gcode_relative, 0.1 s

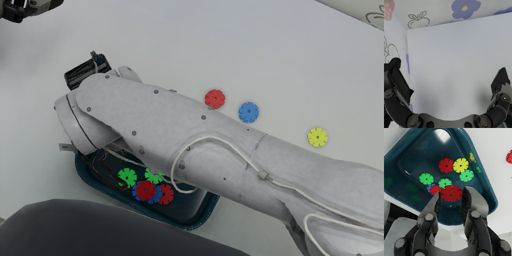R 311 127 104, 6 -5 -100, 78 -62 8, 30. L 460 349 243, 79 -20 -58, -26 -96 -3, 121. Camera 193 -10 1037, 17 7 -98, 37 -93 0

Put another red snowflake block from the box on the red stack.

T1 G91 G1 X22.2 Y-15.6 Z-0.5 A0.8 B0.6 C-2.3 S23.3
